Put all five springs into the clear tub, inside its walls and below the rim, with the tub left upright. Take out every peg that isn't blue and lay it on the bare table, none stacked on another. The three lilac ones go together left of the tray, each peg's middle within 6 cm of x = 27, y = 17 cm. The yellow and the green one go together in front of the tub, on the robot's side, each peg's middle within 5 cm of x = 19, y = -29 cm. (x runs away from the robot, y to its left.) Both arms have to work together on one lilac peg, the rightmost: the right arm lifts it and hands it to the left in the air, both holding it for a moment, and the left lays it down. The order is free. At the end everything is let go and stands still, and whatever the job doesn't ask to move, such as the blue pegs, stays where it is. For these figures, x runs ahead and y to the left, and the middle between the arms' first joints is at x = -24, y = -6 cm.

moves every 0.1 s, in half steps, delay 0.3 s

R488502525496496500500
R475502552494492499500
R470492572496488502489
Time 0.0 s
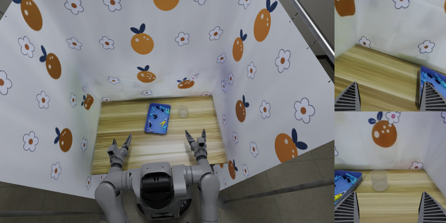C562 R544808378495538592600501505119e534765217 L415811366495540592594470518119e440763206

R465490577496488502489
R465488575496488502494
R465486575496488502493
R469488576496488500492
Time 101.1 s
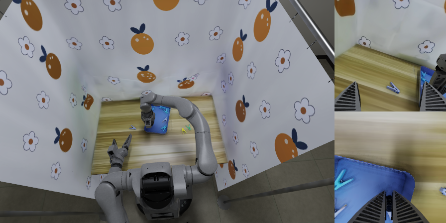C562 R459837399499600499401499490011e531727368 L415811366495540592594470518119e440763206

R498496502
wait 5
R527494514500496500500
R554490527500492500500
R546492526
R544492524502494500500
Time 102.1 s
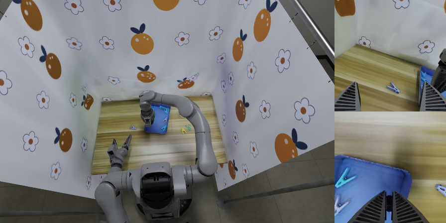C562 R459833400499600499401499489011e532723368 L415811366495540592594470518119e440763206

R558490529502492500500
R573488536500492500500
R548492524
R548492526502494498500
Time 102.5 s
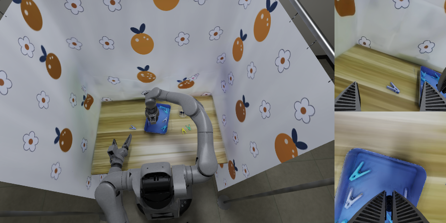C562 R467832403498600499401498485011e536721368 L415811366495540592594470518119e440763206

R558490531502490498500
R571488536500490500500
R550492526
R552492525500494498500
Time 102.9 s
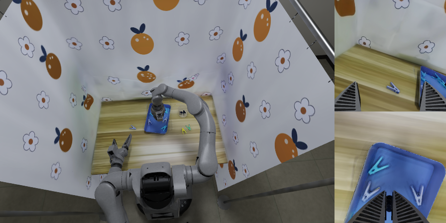C562 R479830409499600499402498479011e543720368 L415811366495540592594470518119e440763206

R562492529502492498500
R571490534502492500500
R548492524e520516498
R546490524500494500500e512518499
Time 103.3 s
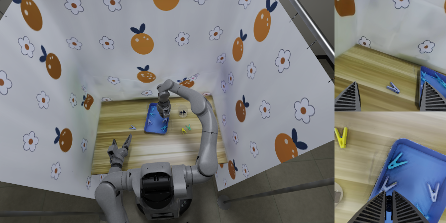C562 R490828414499600499404498473011e547720368 L415811366495540592594470518119e440763206

R562496525498492498500
R570494530498490500500
R546496520500494500500
R549498516500496500500
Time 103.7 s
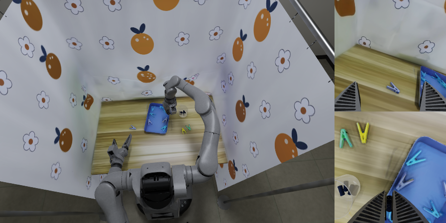C562 R500825420499600500405499468011e551722368 L415811366495540592594470518119e440763206

R558494525500492500500
R572494530498492498500
R549500514
R542502526502492500500
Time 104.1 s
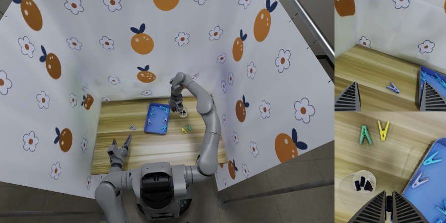C562 R511823425498600500407498463011e552724368 L415811366495540592594470518119e440763206

R552516531502490500500
R546524520500494500500
R523536508
R508542505e496504500
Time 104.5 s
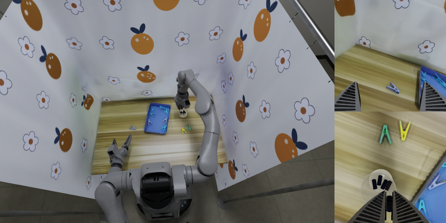C562 R522824430499600500409499458011e551724368 L415811366495540592594470518119e440763206

R504542500e496502500
R493524509
R494522503
R502522500
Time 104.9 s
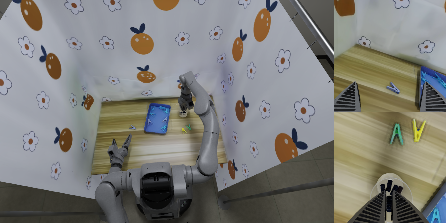C562 R527831431499600499410499457011e551726368 L415811366495540592594470518119e440763206

R504520500
R504518502e492494501
R504516502e492492501
R493504509
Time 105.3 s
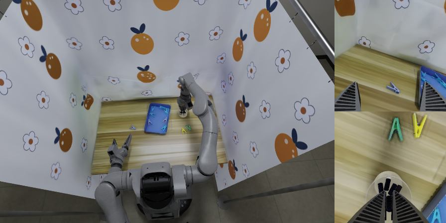C562 R526834432498600499410498457011e550727368 L415811366495540592594470518119e440763206

R496508506
R500512502
R500510500500500500505
R502506500500500500505
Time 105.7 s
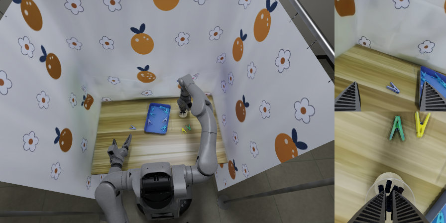C562 R526837432499600499410499457011e550727368 L415811366495540592594470518119e440763206

R502504500
R502504500
R502504500
R502504500
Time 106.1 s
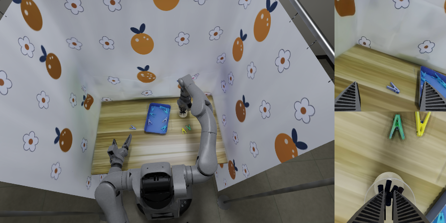C562 R526838432499600499410498457013e550727368 L415811366495540592594470518119e440763206

hold
hold
hold
hold
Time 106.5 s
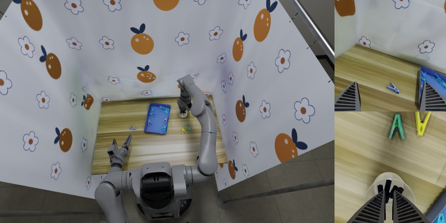C562 R526838432498600499410498457014e550727368 L415811366495540592594470518119e440763206

R502488500
R500474500
R498444500
R494422499
R465434491500498500500
R439456481500496502500e484448499
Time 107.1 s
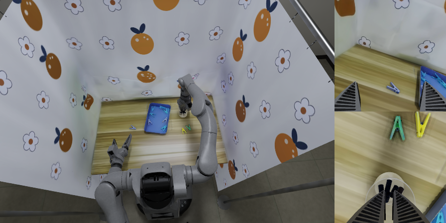C562 R527835432499600499410499457014e550725368 L415811366495540592594470518119e440763206

R436472474e482452496
R435482482502494498500
R432496478502494498500
R428506474502494500500
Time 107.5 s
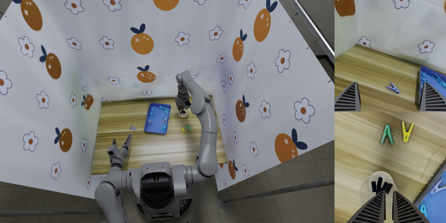C562 R520826428498600498410498456014e548718368 L415811366495540592594470518119e440763206

R430506474500494500500
R430506474
R428508472500494500500e462488499
R457508482e478484498
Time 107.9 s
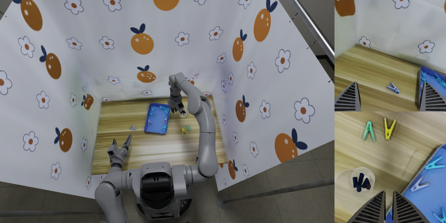C562 R507826424499600499412499453014e544713367 L415811366495540592594470518119e440763206

R455502484
R440504477500496502500
R428508472
R453504482
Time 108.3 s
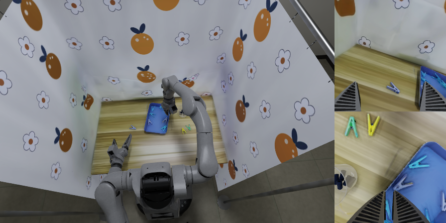C562 R496828419499600499413499450014e538712367 L415811366495540592594470518119e440763206

R453506482500496500500
R440508477500496500500
R423510467500494500500
R424514469500494500500
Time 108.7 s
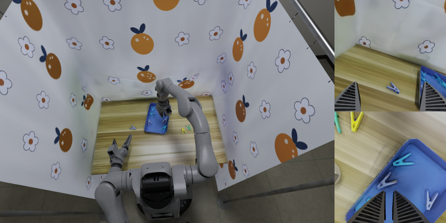C562 R486829415499600499414499449014e532713367 L415811366495540592594470518119e440763206

R428516470
R438516471500496500500
R458510478
R471518487e492536499
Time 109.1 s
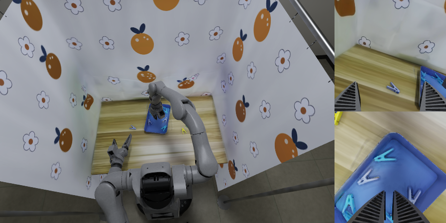C562 R473831411499600499416499446014e525716366 L415811366495540592594470518119e440763206

R481526490e498542502
R497532492498500500500
R494524496
R490516495
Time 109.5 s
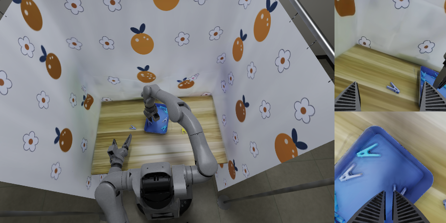C562 R465834408499600500417499444014e520720365 L415811366495540592594470518119e440763206

R490514495
R492512497
R492510495
R492510495e500524500
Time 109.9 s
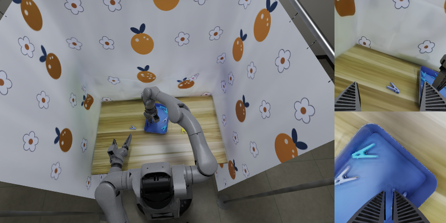C562 R464839407500600499417499445014e519725365 L415811366495540592594470518119e440763206

R494510497e500526500
R502512496
R502504496
hold
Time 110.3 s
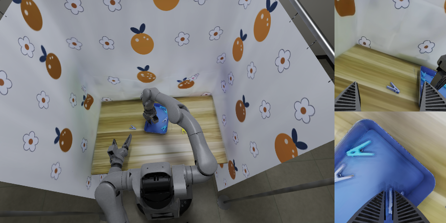C562 R463841407499600500417499444014e519728365 L415811366495540592594470518119e440763206

hold
hold
hold
hold
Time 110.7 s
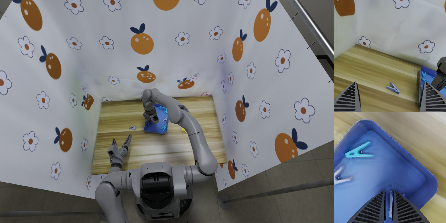C562 R463842406499600499417499444014e519730365 L415811366495540592594470518119e440763206

hold
R496502500
R496504502502500502500
R496508500
R498508502
R498510502
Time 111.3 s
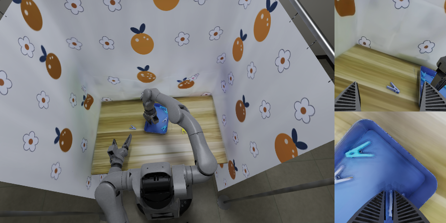C562 R463842406499600499417499444014e519730365 L415811366495540592594470518119e440763206

R498512498e508512501
R498514496e508514501
R502516498
R502512500
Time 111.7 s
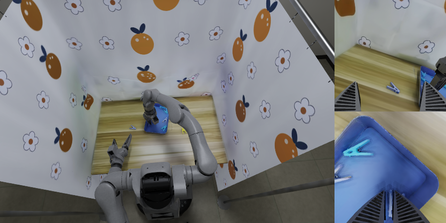C562 R462843407498600500417499444014e520730365 L415811366495540592594470518119e440763206

R500508498
R500506496500500500486e508504503
R500504496500500502486
R502504498
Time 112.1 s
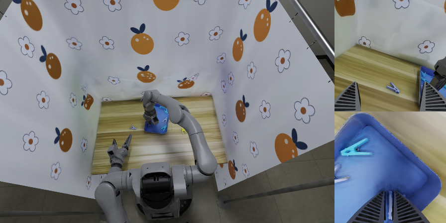C562 R462845407498600500417499445014e520732365 L415811366495540592594470518119e440763206

R504504500
R504504500
R504500500
R504496500
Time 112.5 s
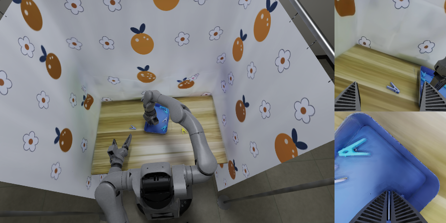C562 R462845406497600500417498445004e521732365 L415811366495540592594470518119e440763206

R504486500
R502478498
R500468498
R500462498
R500454500
R500448500e506478503
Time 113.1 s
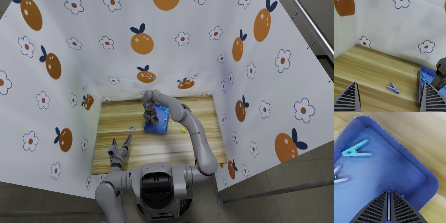C562 R462842406498600501417498445004e522730366 L415811366495540592594470518119e440763206

R500466500e504490502
R502490498
R500500496
R498500496
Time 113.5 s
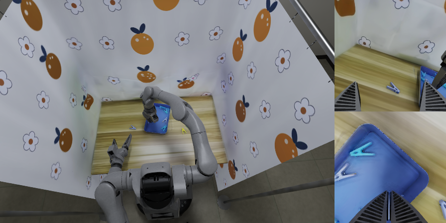C562 R462834407498600501417498445004e523725366 L415811366495540592594470518119e440763206

R498500496
R498500496
hold
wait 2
R480492498502510502496
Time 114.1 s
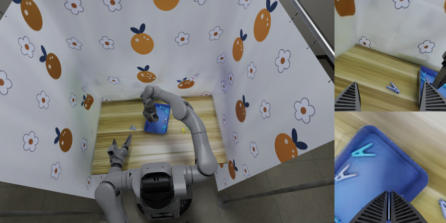C562 R462833406498600501417498445004e523725366 L415811366495540592594470518119e440763206

R462486501504520504496
R447488508508528505496
R437494511507534507496
R431504508507536509496
R431514508507534509496
R454512502504522504496e486532497
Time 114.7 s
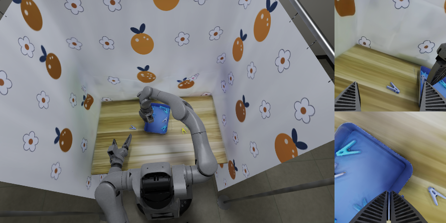C562 R453831406494600503409496458004e522724366 L415811366495540592594470518119e440763206

R454520500502522504497e484544495
R449532506503530508497
R454526500503522506497
R454522496501520506497
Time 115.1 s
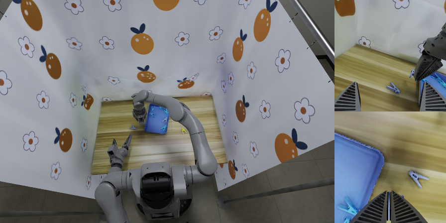C562 R440832407490599508403492477004e519726365 L415811366495540592594470518119e440763206

R452522500501522508497
R456522500501522506497e479542486
R466522499502516504497e481544486
R480530500500510502497
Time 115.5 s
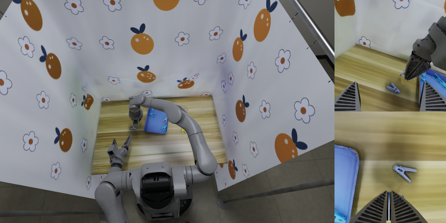C562 R431836408487598512401488493004e515732363 L415811366495540592594470518119e440763206

R486526503500508502497
R488518503502506502497
R490514503
R494512503502502502497
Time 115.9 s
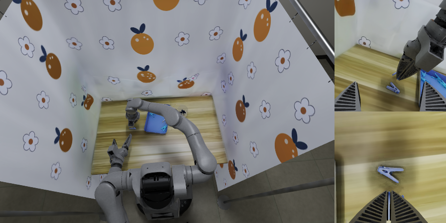C562 R424840408485598514401484504004e511739360 L415811366495540592594470518119e440763206

R496514504
R499514506e493522491
R501514506e491526489
R504518500
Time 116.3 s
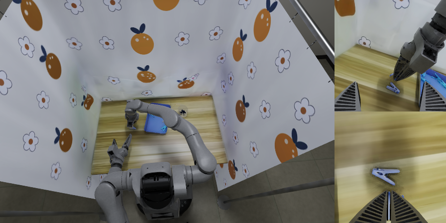C562 R422842408484598514402483506004e509742359 L415811366495540592594470518119e440763206

R506514503
R502506502500500498514
R502502502500500498510
R502502500500500500508
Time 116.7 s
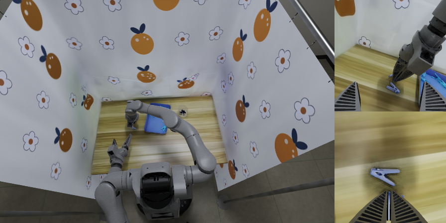C562 R422845408484598515402482506004e508745358 L415811366495540592594470518119e440763206

hold
R502502504
R499500506
hold
